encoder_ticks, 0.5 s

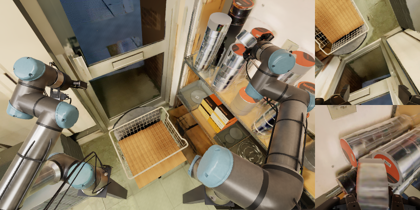R joints 62 -103 105 -154 -70 -69, 602 -428 449, 90 -10 -43, -31 54 -78, 51. L joints 73 -127 112 -102 -81 -16, 369 427 314, 47 1 -88, -3 100 0, 88. Camera -119 11 966, 54 1 -84, 6 -100 2
2748,871,3238,293,1250,1261,51,2880,607,3328,884,1122,1863,88

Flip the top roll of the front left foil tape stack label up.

2724,946,3433,-290,1304,1025,11,2880,607,3328,884,1122,1863,88
